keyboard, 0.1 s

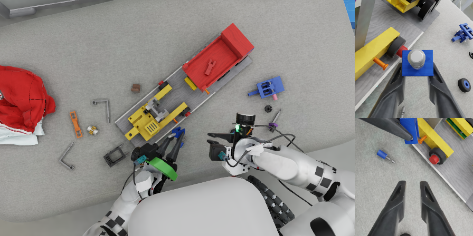R 89 900 33, -68 69 26, 7 -29 95, 13. L 7 954 43, 49 18 85, 81 -46 -37, 19. Camera 1023, 1 100 9, 100 -1 0

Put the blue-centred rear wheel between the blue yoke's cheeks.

R> d3 r2 x1 L> x19
